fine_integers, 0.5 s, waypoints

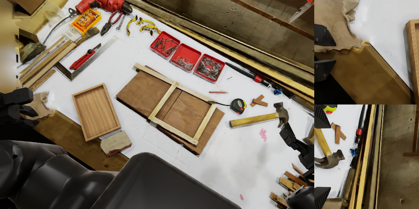R 477 -354 135, 78 19 -59, 23 -97 0, 108. L 7 561 36, -1 1 -100, -68 -73 0, 28. Camera 132 38 771, 24 14 -96, 50 -87 0
47677,-35389,13464,-26968,-3184,-13621,10780,695,56097,3555,-29189,11534,139,2834

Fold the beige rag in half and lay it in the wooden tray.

47677,-35389,13464,-26968,-3184,-13621,10780,830,55990,1952,-29194,11521,131,2845
